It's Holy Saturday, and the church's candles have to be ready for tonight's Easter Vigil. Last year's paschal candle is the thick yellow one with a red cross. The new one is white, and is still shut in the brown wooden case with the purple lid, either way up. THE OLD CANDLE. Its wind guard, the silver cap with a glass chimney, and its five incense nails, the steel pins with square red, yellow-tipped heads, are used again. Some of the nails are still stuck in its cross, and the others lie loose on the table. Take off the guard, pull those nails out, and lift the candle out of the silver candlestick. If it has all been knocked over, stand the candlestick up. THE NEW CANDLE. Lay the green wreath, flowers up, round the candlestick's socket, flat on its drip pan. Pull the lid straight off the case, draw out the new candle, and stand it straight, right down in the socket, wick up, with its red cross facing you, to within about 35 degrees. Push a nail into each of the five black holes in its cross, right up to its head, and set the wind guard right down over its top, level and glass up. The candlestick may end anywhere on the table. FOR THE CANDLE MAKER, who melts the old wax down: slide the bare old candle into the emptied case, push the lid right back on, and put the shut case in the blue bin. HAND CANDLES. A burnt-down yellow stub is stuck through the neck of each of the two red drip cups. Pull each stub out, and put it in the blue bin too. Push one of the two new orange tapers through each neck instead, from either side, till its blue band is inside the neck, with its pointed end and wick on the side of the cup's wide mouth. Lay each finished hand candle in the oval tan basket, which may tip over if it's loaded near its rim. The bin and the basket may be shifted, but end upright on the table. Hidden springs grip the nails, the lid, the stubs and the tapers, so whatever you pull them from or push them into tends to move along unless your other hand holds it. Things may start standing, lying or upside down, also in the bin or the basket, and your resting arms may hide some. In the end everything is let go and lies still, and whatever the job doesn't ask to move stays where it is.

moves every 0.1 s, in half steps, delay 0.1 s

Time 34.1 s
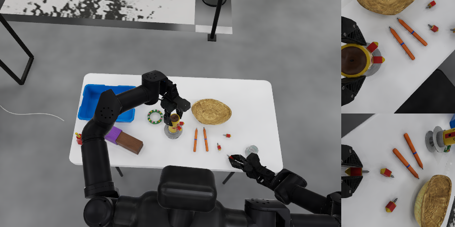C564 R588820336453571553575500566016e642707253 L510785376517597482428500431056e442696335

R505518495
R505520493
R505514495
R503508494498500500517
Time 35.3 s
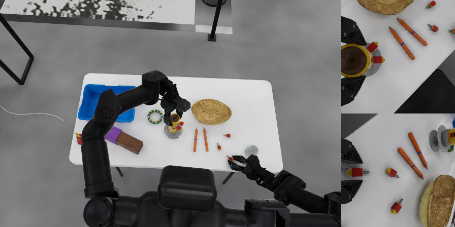C564 R589823335453570553575500566030e642707253 L510785376517597482428500431056e442696335

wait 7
R507478491
R516454482
R484444498
R446446516
R423450535502496502500
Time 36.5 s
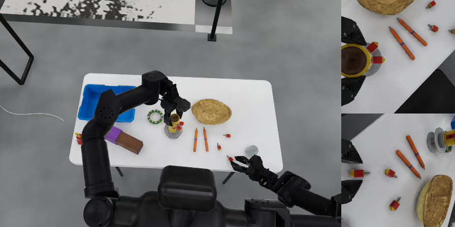C564 R587815334454571553575500566030e643702252 L510785376517597482428500431056e442696335

R431460538
R431466538
R451476524
R451476524
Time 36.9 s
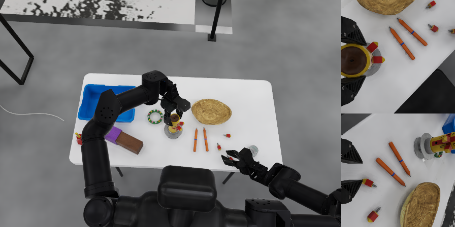C564 R575809340453571552574500567030e642704254 L510785376517597482428500431056e442696335

R444478528500498500500
R425466538
R453474527
R453474525
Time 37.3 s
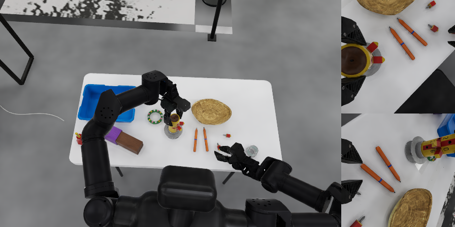C564 R565805344452571552574500567030e641708258 L510785376517597482428500431056e442696335

R446478528500498498500
R425466536
R451474526
R451474524
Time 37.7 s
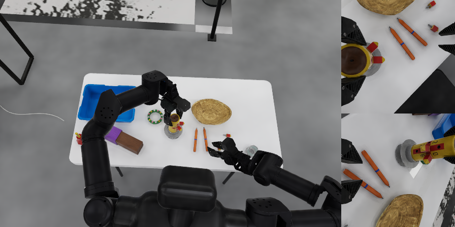C564 R556802349453572552573499568030e639713263 L510785376517597482428500431056e442696335

R444476528502498500500
R426464534504494502500e476544535
R453476523e484532520
R453478521
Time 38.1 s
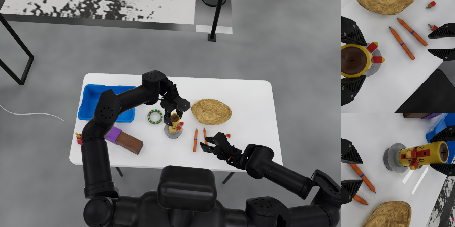C564 R546797354452571551572499569030e636718269 L510785376517597482428500431056e442696335

R445480524
R430466534
R457474525
R457476525
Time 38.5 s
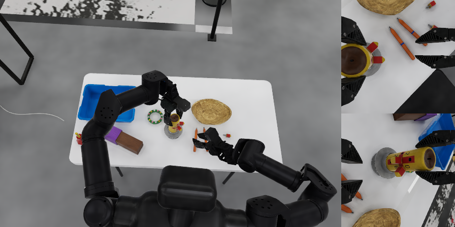C564 R536794358452571551572499569030e631724275 L510785376517597482428500431056e442696335

R453480527500498500500
R442472528
R457476525
R463482520
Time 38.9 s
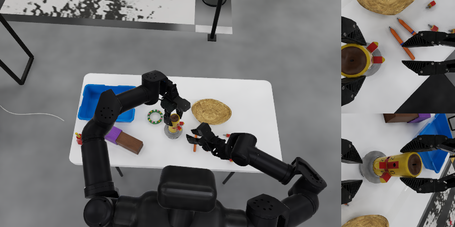C564 R528791362452572550572499570030e626727282 L510785376517597482428500431056e442696335

R472484517
R476486513
R480488512
R483490508
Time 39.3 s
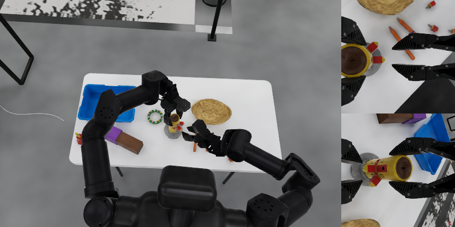C564 R523789365452571551572499570030e623729286 L510785376517597482428500431056e442696335

R485490508500498500500
R485490508
R483490510e485512508
R487492507e487512505
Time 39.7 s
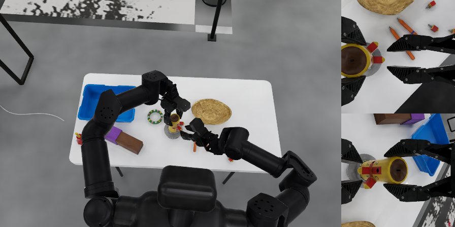C564 R521788366451572550571499570030e621730288 L510785376517597482428500431056e442696335

R494494503
hold
hold
hold
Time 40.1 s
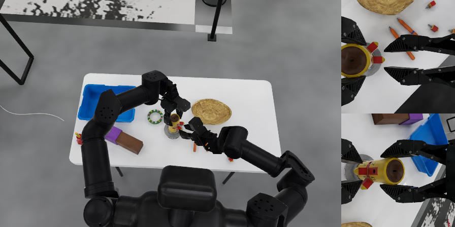C564 R520788366451571550571499570030e619731288 L510785376517597482428500431056e442696335

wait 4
R491508507
R487516511
R485518510500500500500
R491510505
R494508503
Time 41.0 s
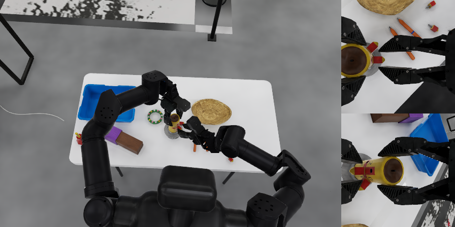C564 R518790368452571550571499570030e617733290 L510785376517597482428500431056e442696335

R493510505
R489512505
R489512505
R491512505
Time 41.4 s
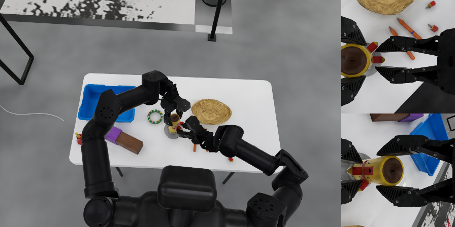C564 R516792370452571551571499570030e616734290 L510785376517597482428500431056e442696335

R494508503
R496504502500500500476
R496502500502500500476
R498502500502500500481
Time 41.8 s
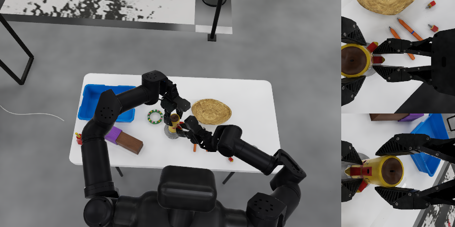C564 R516793370452571551571499570016e615734291 L510785376517597482428500431056e442696335

R500502498500500500491
R500502498500500500491
R500502498500500500491
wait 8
R512502487
R521502476
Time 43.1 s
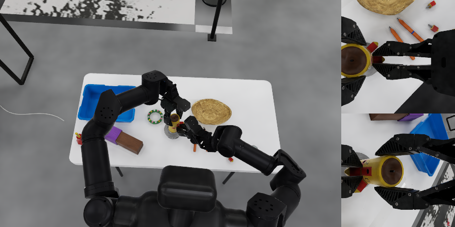C564 R516793370451571551571499570016e616734289 L510785376517597482428500431056e441696335

R530502469
R532504469
R538512468
R544518469
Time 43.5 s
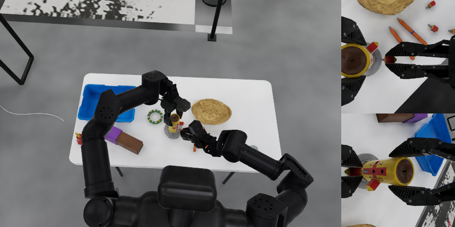C564 R522794364451571551572498570016e622732284 L510785376517597482428500431056e441696335

R553528462498502500490
R555530458
R555532456
R555532456498502500490
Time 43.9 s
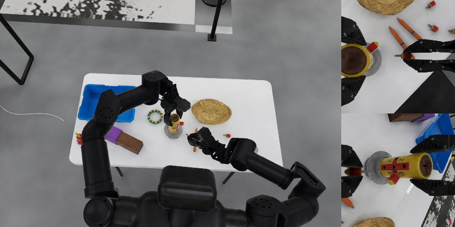C564 R533799357452571552572499569016e629728275 L510785376517597482428500431056e441696335

R556532454
R556532454
R538524468
R538524468498502500490e516486464
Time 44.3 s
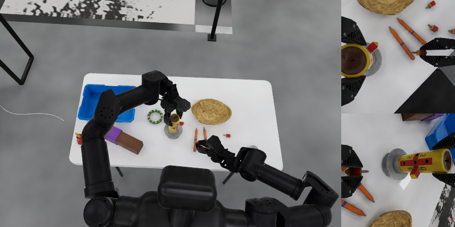C564 R543805350453571552573499568016e635723266 L510785376517597482428500431056e441696335

R546524465
R559532457
R542524471
R542526469498502500490
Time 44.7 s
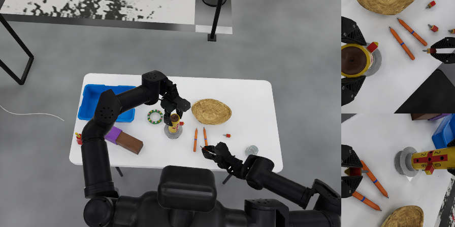C564 R552809344453571552574499568016e638718259 L510785376517597482428500431056e441696335

R546524465
R562536455
R542526467
R537524472498502498490
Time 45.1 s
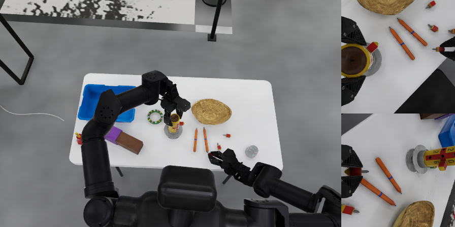C564 R561814337453571552574500567016e640714255 L510785376517597482428500431056e441696335

R531520475
R535524474
R529520477
R522514482498502500490
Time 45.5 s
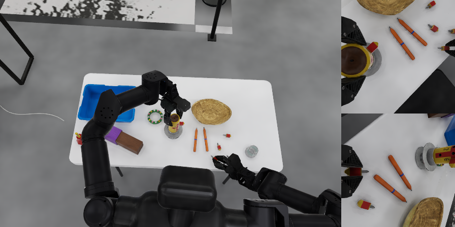C564 R567817334453571553575499566016e641712254 L510785376517597482428500431056e441696335

R513516489
R507516495
R502516496
R498516496
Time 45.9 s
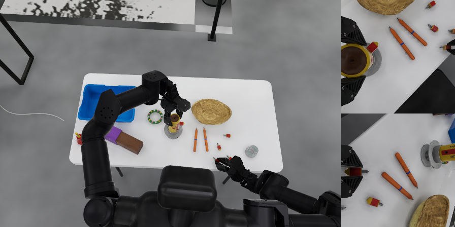C564 R569820332454571553576500566016e640712253 L510785376517597482428500431056e441696335

R500516496
R500516496
R500510496
R498504498500498502517
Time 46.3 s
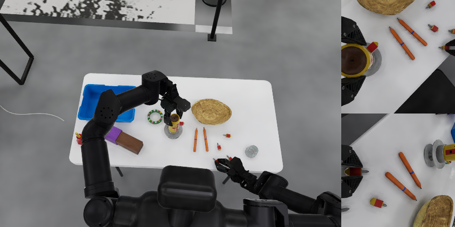C564 R569823332454571553576500566016e640714253 L510785376517597482428500431056e441696335

R498502498500498502517
R498502498500500500514
R498500498500500500506
hold
